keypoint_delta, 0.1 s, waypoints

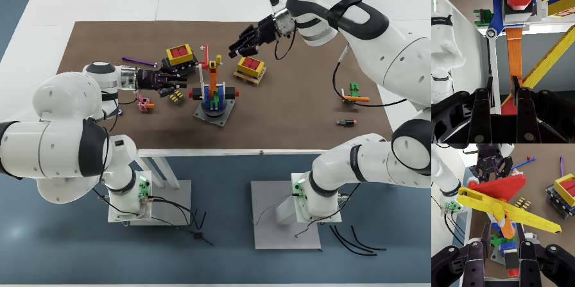R 49 635 647, -81 58 -7, 4 18 98, 33. L -134 746 605, 99 16 4, -3 -6 100, 27. Camera 982, -2 91 42, 100 2 0

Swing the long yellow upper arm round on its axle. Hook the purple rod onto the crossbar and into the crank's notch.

R504509504494491497501502503 L477509526501498501499498492
